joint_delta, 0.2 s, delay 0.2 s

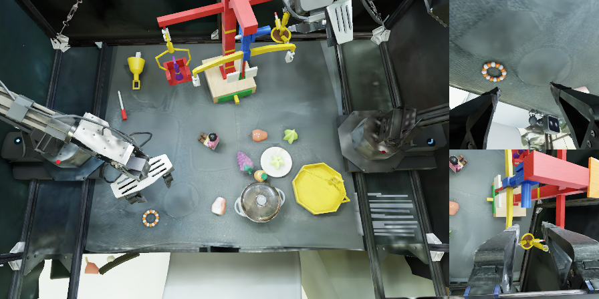R joints -20 -22 -2 -5 74 -43, 136 -140 412, 29 56 -78, 83 26 50, 27. L joints -22 -5 37 -11 51 -138, -152 189 95, -19 -6 -98, 52 -86 -5, 63. Camera -257 -3 828, 29 0 -96, -2 -100 0

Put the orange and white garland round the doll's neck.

R500500500500500500501 L373530477592531367501
